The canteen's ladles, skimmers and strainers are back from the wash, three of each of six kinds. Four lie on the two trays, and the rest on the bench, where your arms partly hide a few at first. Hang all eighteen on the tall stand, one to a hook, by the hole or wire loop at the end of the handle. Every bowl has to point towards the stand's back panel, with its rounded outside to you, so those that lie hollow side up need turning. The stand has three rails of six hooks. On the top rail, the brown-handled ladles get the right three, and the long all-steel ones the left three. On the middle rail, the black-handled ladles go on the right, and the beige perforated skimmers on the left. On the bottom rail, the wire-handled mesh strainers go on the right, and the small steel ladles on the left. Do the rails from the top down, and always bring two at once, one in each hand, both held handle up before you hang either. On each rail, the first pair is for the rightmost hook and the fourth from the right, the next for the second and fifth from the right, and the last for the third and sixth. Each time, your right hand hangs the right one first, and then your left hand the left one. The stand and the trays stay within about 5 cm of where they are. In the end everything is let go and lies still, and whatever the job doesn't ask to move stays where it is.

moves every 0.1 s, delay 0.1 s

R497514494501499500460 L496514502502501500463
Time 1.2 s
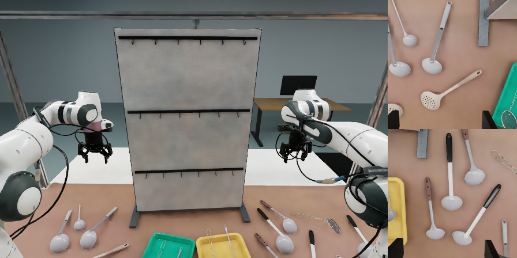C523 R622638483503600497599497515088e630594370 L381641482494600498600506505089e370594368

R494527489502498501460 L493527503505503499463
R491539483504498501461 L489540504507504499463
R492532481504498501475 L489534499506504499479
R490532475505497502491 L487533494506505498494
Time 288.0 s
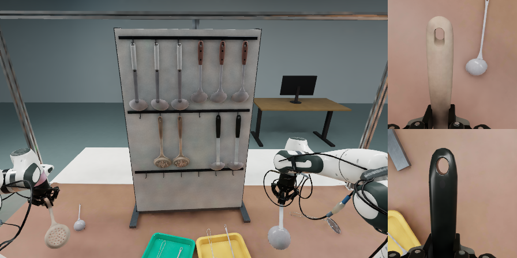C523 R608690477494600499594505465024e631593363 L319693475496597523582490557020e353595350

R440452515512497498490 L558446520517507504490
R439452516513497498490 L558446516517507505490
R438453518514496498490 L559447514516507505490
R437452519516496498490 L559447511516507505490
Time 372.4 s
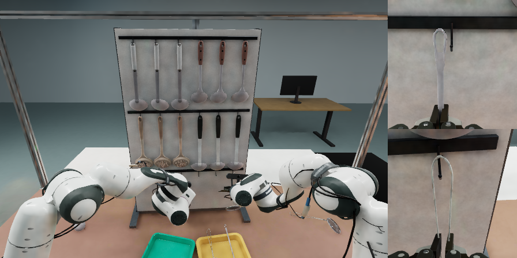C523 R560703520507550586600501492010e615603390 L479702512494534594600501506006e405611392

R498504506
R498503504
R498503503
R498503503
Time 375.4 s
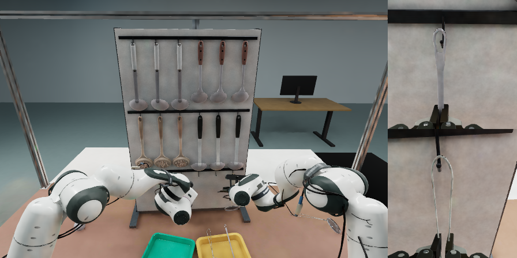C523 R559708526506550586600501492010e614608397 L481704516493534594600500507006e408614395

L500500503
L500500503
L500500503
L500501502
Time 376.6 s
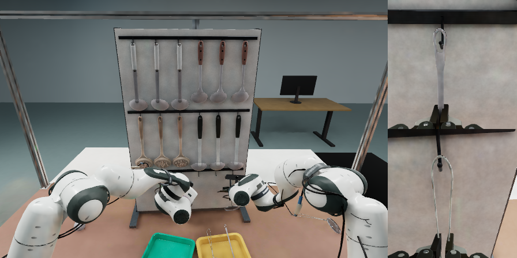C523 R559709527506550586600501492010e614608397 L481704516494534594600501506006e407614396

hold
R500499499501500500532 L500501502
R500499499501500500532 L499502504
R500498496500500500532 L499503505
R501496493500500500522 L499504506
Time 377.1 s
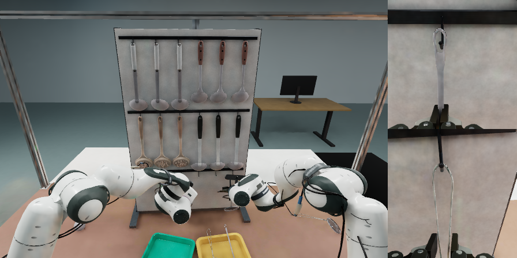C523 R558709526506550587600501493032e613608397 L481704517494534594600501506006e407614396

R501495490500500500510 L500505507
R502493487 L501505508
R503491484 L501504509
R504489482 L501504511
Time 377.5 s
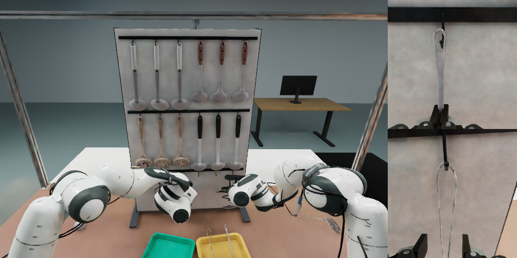C523 R557708526505550587600502493042e613608397 L481705519494534594600501506006e408615397

R506488479 L501504511
R507488477 L500504510
R508488476 L501506507
R508488476 L501507504
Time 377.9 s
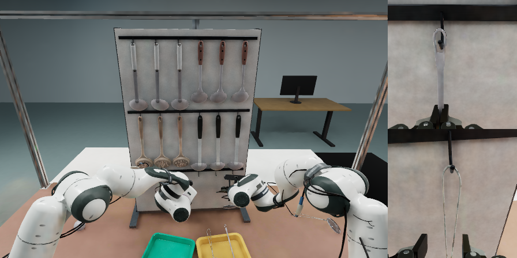C523 R556706523504549587600502494042e614607395 L480706521494534594600501506006e408617399

R508488476 L501505502
R508489476 L501503501
R508490476
R508490476
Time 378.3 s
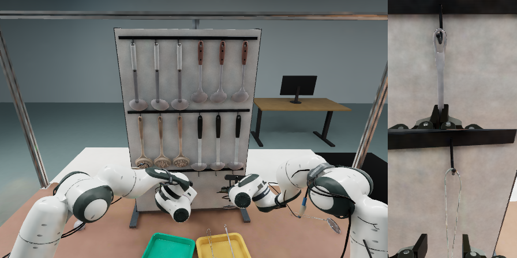C523 R556704520503549587600502495042e614605392 L480708522494534594600501506006e408617399

R508490476499503500500
R508490475499503500500
R509490476499503500500
R509491476499503499500
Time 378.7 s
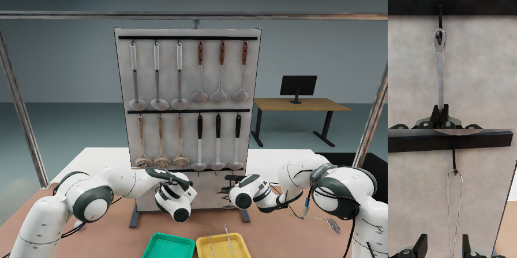C523 R555702517503549587600502496042e615603389 L481707522494534594600501506006e408618399

R510492479499504499500
R510492479499504499500
R509492479499503499500
R509493480499503499500
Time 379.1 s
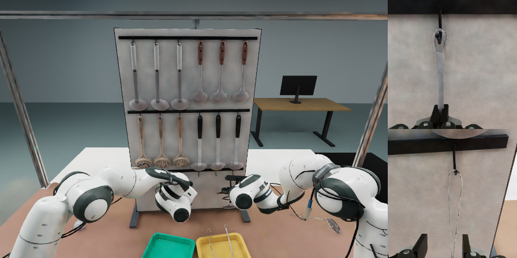C523 R555701515503549587600502495042e615602387 L481708522494534594600501506006e409618399

R510494482499503499500
R510495485499503499500
R510496486499503499500
R510497487498503499500
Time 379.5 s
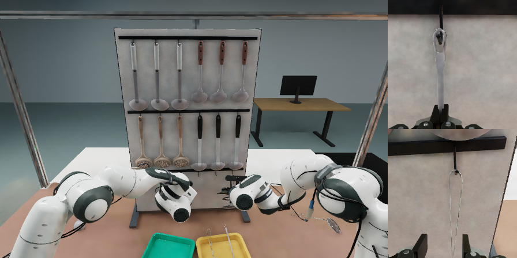C523 R555700513503549587600502496042e616601385 L481708522494534594600501506006e409618399

R510497488498503499500
R509496489499502498500
R507496492
R504497496
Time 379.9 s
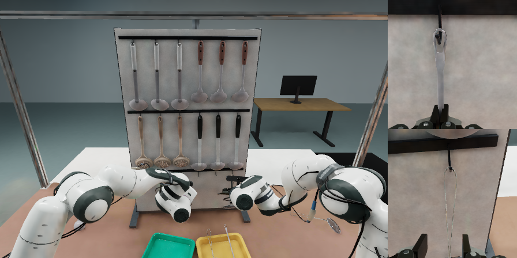C523 R557699510505550587600502493042e616600383 L481707522494534594600501506006e409618399

R502500499
R501501502
R500502503
R499502503
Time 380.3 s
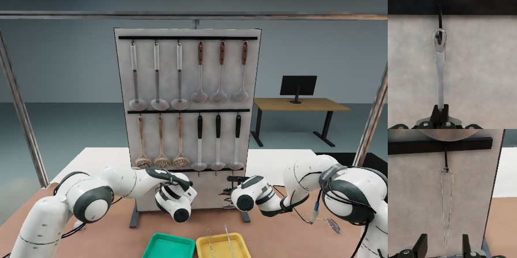C523 R558699510506550587600501493042e617599382 L481707522494534594600501506006e409618399

R498502503
R497502502
R497502502
R497502502
R497502502
R498502503
R498502503
R498502503
R498502503
R498501503
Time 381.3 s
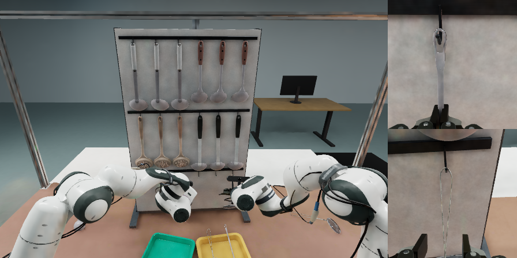C523 R558699510506550587600501493042e617599382 L481707522494534594600501506006e409618399

R498501502
hold
hold
hold
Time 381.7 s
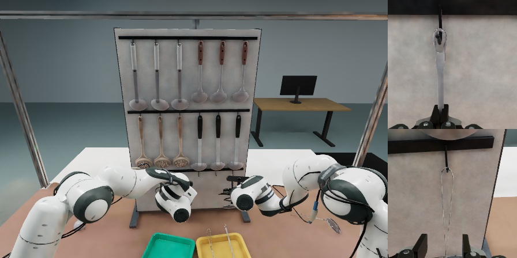C523 R558699510506550587600501493042e617600383 L481707522494534594600501506006e409618399

hold
hold
L500501500499500500531
L500501500499500500531
L500500500499500500531
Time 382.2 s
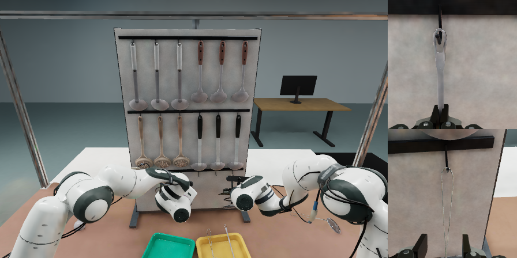C523 R558699510506550587600501493042e616600383 L481708522494534594600501506017e409618399

L500500500499500500520
L499500500499500500508
hold
hold
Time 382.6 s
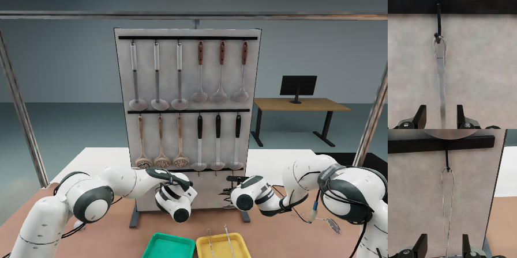C523 R558699510506550586600501493042e616600383 L481708522494534594600500506037e409618399

hold
hold
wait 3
R500503490496499500482 L501494485
R499507481491498500482 L502489471
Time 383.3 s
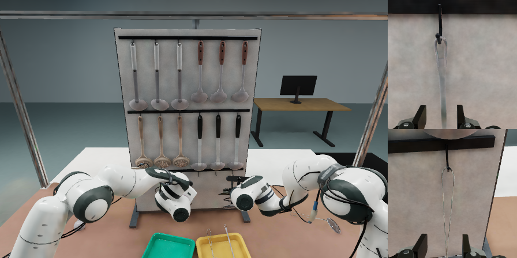C523 R557700510505550586600501493042e617600383 L481708522495535594600500506037e408617399

R500506481491498499482 L501489471
R502506476490498499500 L497484461
R504507470489498499500 L492480454499498502500
R506505473491499499500 L489483461500497503500
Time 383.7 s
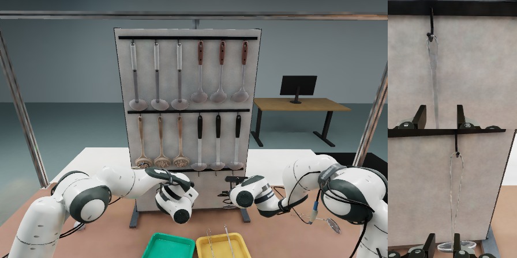C523 R554703506502560580600501497024e617599382 L484706515497536593600499504037e407614396

R507505470490499498500 L479479461496496507500
R507506467489498498500 L469478462492494511500
R507504471491498498500 L469481470493495510500
R507505468490498499500 L463480476491495513500
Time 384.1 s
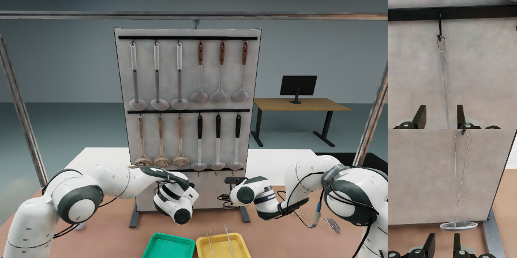C523 R554705499501568574600500499024e618598380 L481701506492542590600507506037e404609391

R507507465488498499500 L457482480488494515500
R506510461486497498500 L452484481484494517500
R506510458486497498500 L451483481481495517500
R505511457486497498500 L454483478480498516500
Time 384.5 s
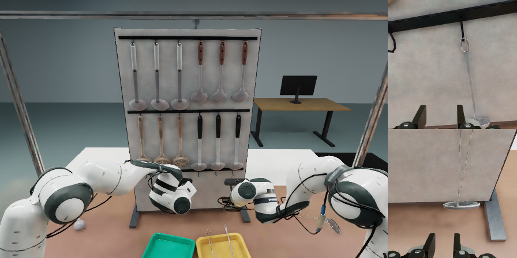C523 R553708491499577564600499503024e619597377 L471696503481553583597522507037e398605386

R505511456485497498500 L456484475478500515500
R506512457485497498500 L461486471478502513500
R506512457485496498500 L464487468477504511500
R507514457485497497500 L469488466477506509500
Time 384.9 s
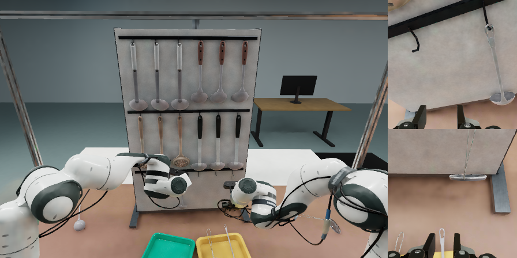C523 R551712481496586551600500507024e619596374 L462692498476568569594535497037e392601383

R507516457485497497500 L472488465476508507500
R507520457484497496500 L476487464477510505500
R506523456484497496500 L479487463478512503500
R505527459485497496500 L484486462479514501500
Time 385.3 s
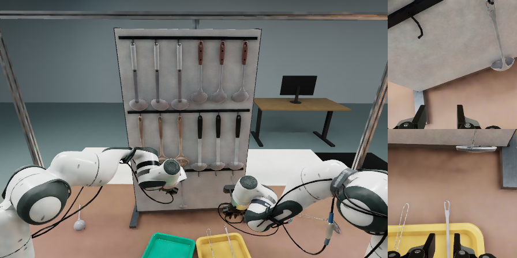C523 R551717472494593537599502511024e619596372 L458688492481582554591536478037e387598378

R504531462485497496500 L487486461480515500500
R503536469487497496500 L491485461481516498500
R501541475488498497500 L493485461482517496500
R500545483491499497500 L495484462484518494500
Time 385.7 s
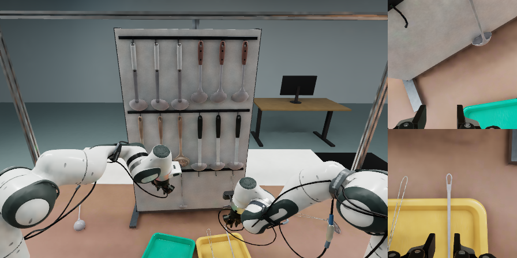C523 R551724465495596527599501514024e618596374 L458682484493592540586526456037e382596373

R499548488492499498500 L497483463485519493500
R497536493495499499500 L498481464487520492500
R497524497497500499500 L499479465488520491500
R498512500 L501478465490520490500
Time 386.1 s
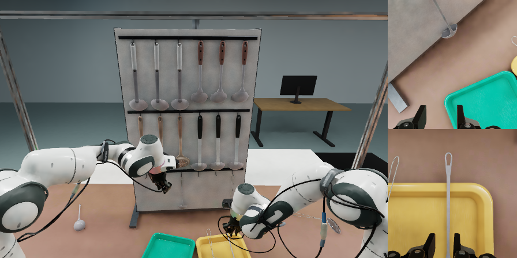C523 R551735462495598521599502515024e616598379 L460675478510595528576511436037e378594368

R499505500 L502476465491520489500
R500503500 L504475466493520487500
R500504498 L506474466494521486500
R501505498 L507472466496520486500
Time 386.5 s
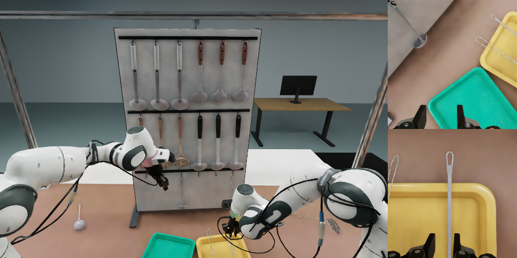C523 R551735463495598521599501515024e615599380 L464666473529594519561497421037e374593363

R501504498 L508471466498520485500
R501504498 L508468467500520485500
R501502499 L507467467501520484500
L506465468502519483500
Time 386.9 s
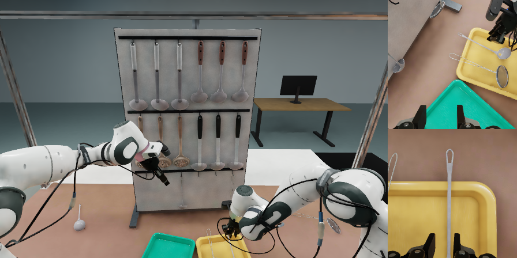C523 R551736462496598521599501515024e615599381 L467654468548587514542491410037e370593359

L506465469503518483500
L506464469504518482500
L507463469505518482500
L506465470505517483500
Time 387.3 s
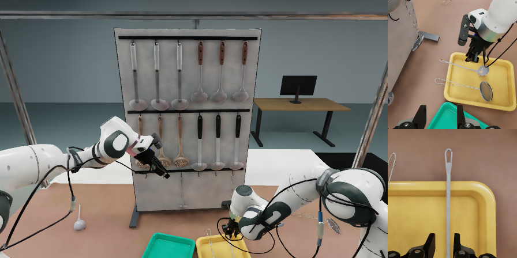C523 R551736462497598521599500515024e615599381 L470641465566575511525493403037e365593355

L505470472504515485500
L505476474502513487500
L504487476500510492500
L504490478499509493500
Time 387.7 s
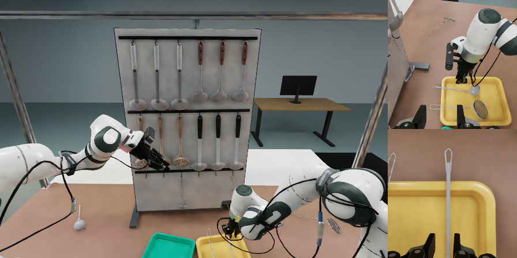C523 R551736462497598521599500515024e615599381 L471631463576564508512498401037e361593353

L504492479499508494500
L504491479499508494500
L503491480499507494500
L503491480499507494500
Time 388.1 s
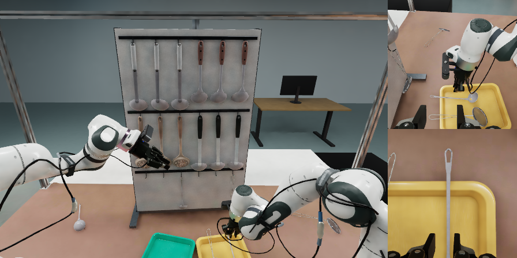C523 R551736462497598521599500515024e615599381 L472628461580560506508500400037e360593353

L503492480498507494500
L503492480498507495500
L503493481498507495500
L502495482498506496500
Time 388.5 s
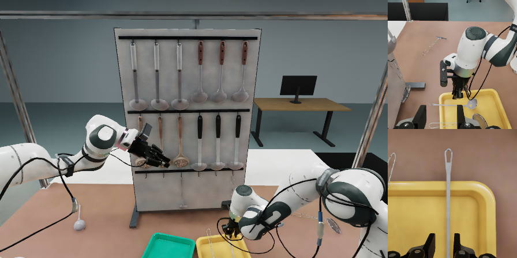C523 R551736462497598521599500515024e615599381 L472625461583556505504502400037e359593353

L502498483497505497500
L502500483496504498500
L503501483496504499500
L503501483496504499500
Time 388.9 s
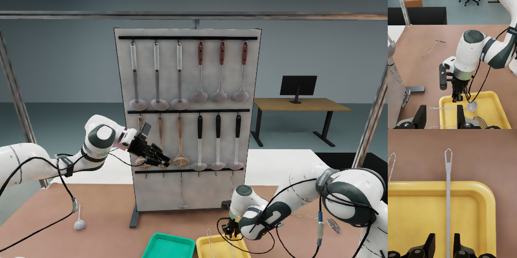C523 R551736462497598521599500515024e615599381 L473624460583555504503503400037e358593353

L502501486497503499500
L500501491
L499501494
L498502497
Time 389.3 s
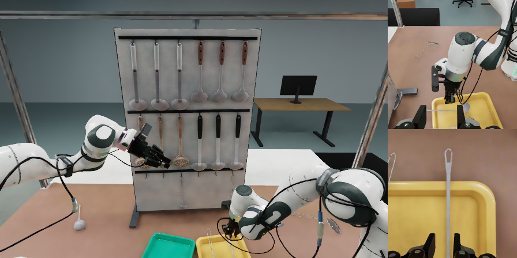C523 R551736462497598521599500515024e615599381 L473624457584554500500500400037e358594353

L499501498
hold
hold
hold
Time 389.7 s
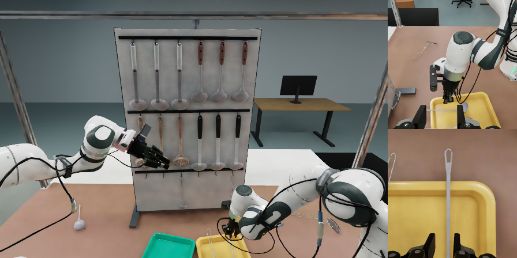C523 R551736462497598521599500515024e615599381 L473624456584554500500500400037e357594352

hold
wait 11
R500514497502500500500
R500529495503500501500
R499536494504500501500
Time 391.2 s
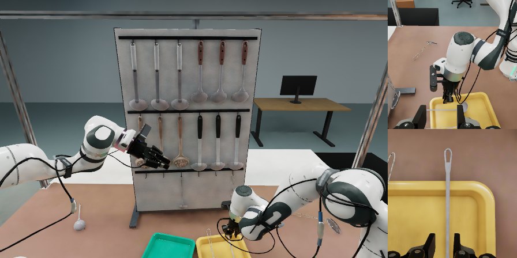C523 R552737462498597523599498515024e614600382 L473624456584554500500500400037e357594352

R497543495503500503500 L500500502
R496542498502500503500 L500500502
R495538501502500503500 L500500502
R495530502502500503500
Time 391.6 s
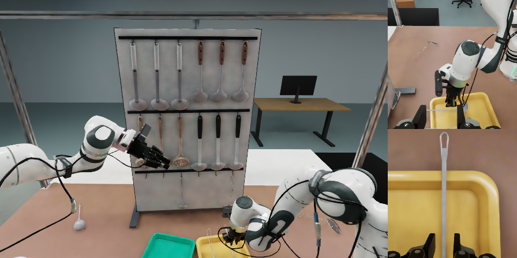C523 R552748459498597526599498514024e612602386 L473624456584554500500500400037e357594352

R494524505
R493520507
R493517509
R492516510
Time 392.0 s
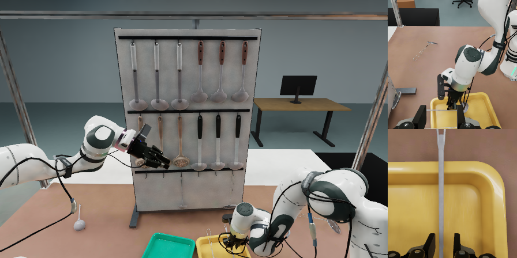C523 R553753459498596527599499514024e609605389 L473624456584554500500500400037e357594352

R492515510
R492515509
R492515509
R493515509
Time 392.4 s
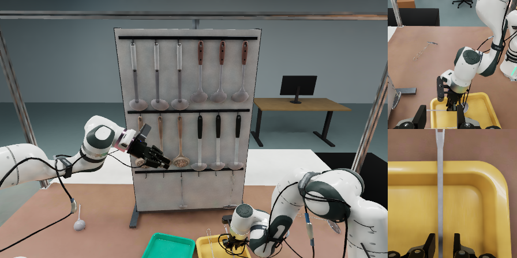C523 R552756459498596527599499514024e607606391 L473624456584554500500500400037e357594352

R493513509
R493510508
R493508508
R493506507
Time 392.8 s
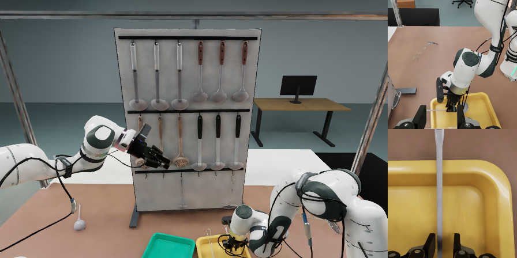C523 R552758460498596526599499514024e606607392 L473624456584554500500500400037e357594352

R494506507
R494506506
R495506505
R496506504
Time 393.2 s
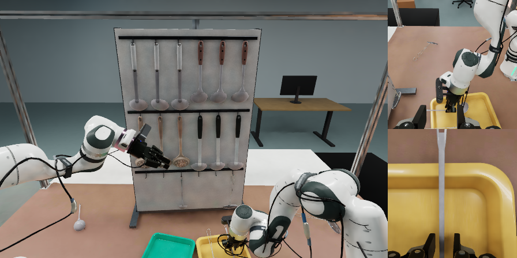C523 R551758461496596527599500514024e606608393 L473624456584554500500500400037e357594352

R498503502
hold
hold
R501498500
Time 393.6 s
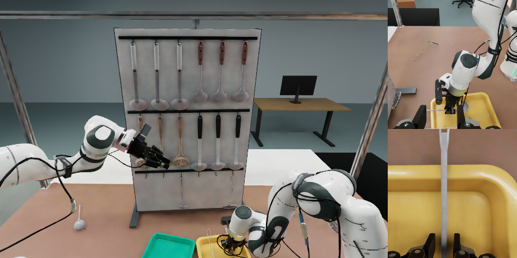C523 R550760462496596527599500514024e605609394 L473624456584554500500500400037e357594352

R501498499
R501498499
R501498499
R501498499
R501498499
R501498499
R501498499
R501498499
R501498499
R501498499
R501498499
R501498499
R501498499
R501498499
R502499499
R502500498499500499475
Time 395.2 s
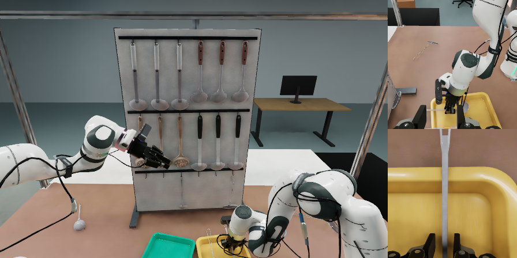C523 R550759462496596527599501514024e605609394 L473624456584554500500500400037e357594352

R502500498499500499475
R502500498499500499476
R502500498499500499491
R502500499499500499494
